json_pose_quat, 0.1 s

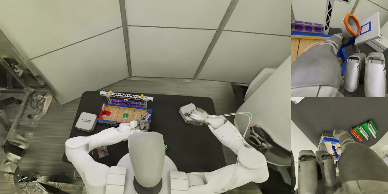R 465 -274 219, 32 26 -91, -70 -58 -41, 34, tips -51 -69 198, -47 -110 198, -28 -73 99, -8 -77 94, 10 -84 84. L 483 17 146, 87 -47 15, -36 -82 -45, 12, tips -46 82 191, -45 102 189, -28 77 99, -7 79 94, 11 85 83. Camera -85 15 1320, 54 2 -84, 7 -100 2
{"right": {"position": [0.465, -0.274, 0.219], "rotation": [0.189, -0.885, 0.416, -0.094], "gripper": 0.034, "thumb": [-0.051, -0.069, 0.198], "index": [-0.047, -0.110, 0.198], "middle": [-0.028, -0.073, 0.099], "ring": [-0.008, -0.077, 0.094], "little": [0.010, -0.084, 0.084]}, "left": {"position": [0.483, 0.017, 0.146], "rotation": [0.006, 0.576, -0.303, 0.759], "gripper": 0.012, "thumb": [-0.046, 0.082, 0.191], "index": [-0.045, 0.102, 0.189], "middle": [-0.028, 0.077, 0.099], "ring": [-0.007, 0.079, 0.094], "little": [0.011, 0.085, 0.083]}}

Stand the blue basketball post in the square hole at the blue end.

{"right": {"gripper": 0.036}, "left": {"position": [0.498, 0.019, 0.145], "rotation": [0.012, 0.671, -0.187, 0.718], "gripper": 0.000}}
